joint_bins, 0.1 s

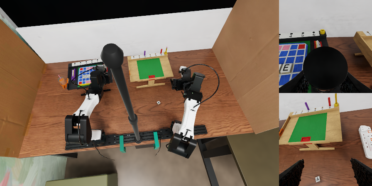R joints -27 51 50 -37 -34 -10, 283 -283 264, 83 20 -52, 11 -98 -19, 73. L joints -9 76 46 8 -2 -2, 421 194 229, 92 -10 -38, -10 -99 0, 38. Camera -194 -10 1011, 48 -3 -88, -10 -99 -2

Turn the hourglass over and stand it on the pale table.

143 145 144 118 122 136 199 126 131 128 136 136 143 67
